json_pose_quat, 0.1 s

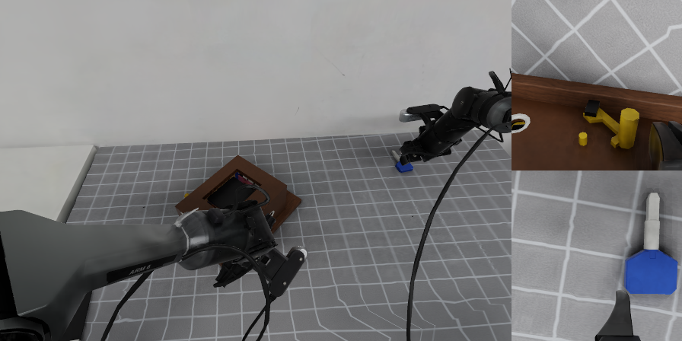R 515 -355 55, 28 6 -96, 20 -98 0, 53. L 255 72 69, 30 8 -95, -75 64 -18, 0. Camera 11 38 597, 66 2 -75, 0 -100 -3
{"right": {"position": [0.515, -0.355, 0.055], "rotation": [0.016, -0.985, -0.097, -0.144], "gripper": 0.053}, "left": {"position": [0.255, 0.072, 0.069], "rotation": [0.155, -0.423, 0.893, -0.028], "gripper": 0.000}}

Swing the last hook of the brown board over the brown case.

{"right": {"rotation": [0.017, -0.985, -0.098, -0.144]}, "left": {"position": [0.255, 0.075, 0.068], "rotation": [0.157, -0.421, 0.893, -0.026]}}
